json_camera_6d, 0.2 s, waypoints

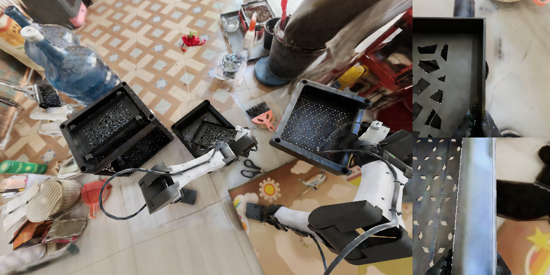R 610 5 576, 41 -34 85, 86 44 -24, 30. L 189 36 688, 47 -14 87, 87 26 -43, 7. Camera 777, -10 -33 -94
{"right": {"position": [0.610, 0.005, 0.576], "rotation": [0.293, -0.830, -0.475, 0.863, 0.444, -0.243], "gripper": 0.030}, "left": {"position": [0.189, 0.036, 0.688], "rotation": [0.166, -0.954, -0.248, 0.866, 0.262, -0.426], "gripper": 0.007}}

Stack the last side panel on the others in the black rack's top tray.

{"right": {"position": [0.610, 0.005, 0.576], "rotation": [0.293, -0.831, -0.474, 0.863, 0.443, -0.243], "gripper": 0.000}, "left": {"position": [0.191, 0.033, 0.686], "rotation": [0.158, -0.948, -0.277, 0.864, 0.268, -0.425], "gripper": 0.000}}
